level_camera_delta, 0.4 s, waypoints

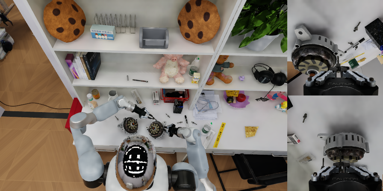R 157 1215 534, -52 72 46, -31 35 -89, 10. L 90 1231 626, 85 47 -23, 45 -44 77, 10. Camera 1368, 1 82 57, 100 -1 0

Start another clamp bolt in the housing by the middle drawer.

R506510502500500500490 L499509497500500500490
